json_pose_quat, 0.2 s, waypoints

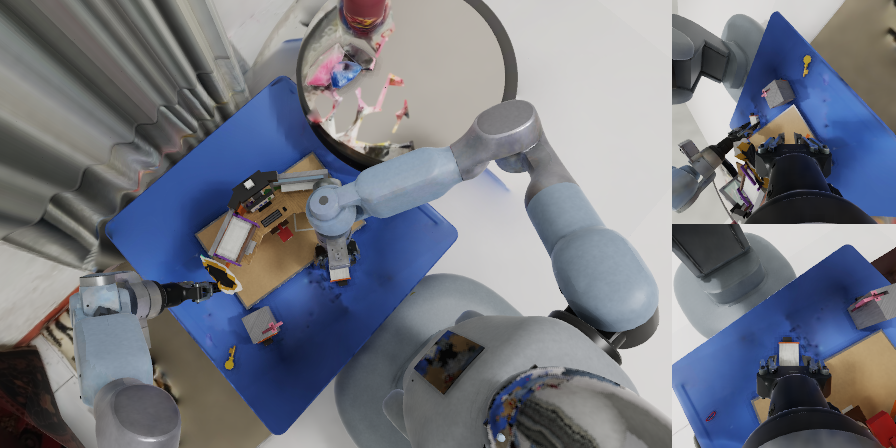R 327 -25 17, -23 17 -96, 61 79 0, 61. L 482 190 120, -28 -50 -82, 64 54 -55, 23. Camera 267 52 1304, 10 -11 -99, -73 -69 0
{"right": {"position": [0.327, -0.025, 0.017], "rotation": [0.137, -0.321, -0.936, -0.045], "gripper": 0.061}, "left": {"position": [0.482, 0.190, 0.120], "rotation": [0.033, -0.375, -0.878, 0.297], "gripper": 0.023}}

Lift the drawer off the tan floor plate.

{"right": {"position": [0.325, -0.024, 0.013], "rotation": [0.135, -0.321, -0.936, -0.048], "gripper": 0.022}}
